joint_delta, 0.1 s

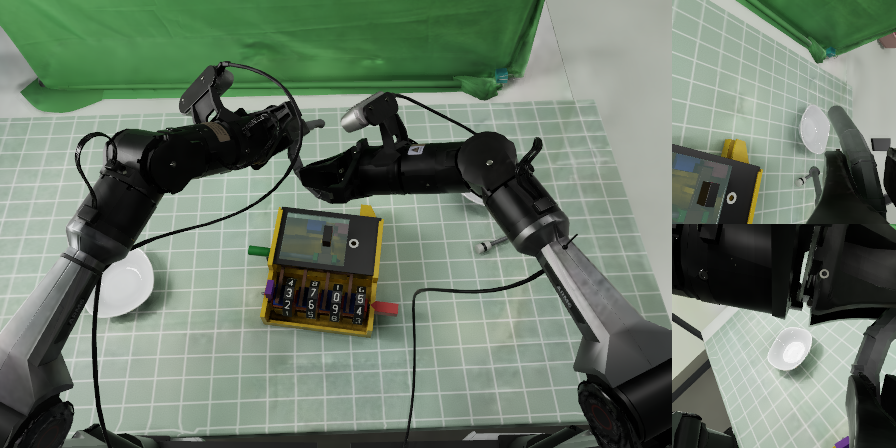R joints 23 94 -85 62 54 -40, 332 28 321, 21 87 -44, 74 -44 -51, 13. L joints -24 89 -90 -20 45 -36, 396 60 325, 60 -53 -60, 9 -70 71, 28. Camera -1 -1 860, 44 0 -90, 0 -100 0

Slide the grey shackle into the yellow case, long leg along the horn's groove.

R500500500500500500487 L493512500502483502501
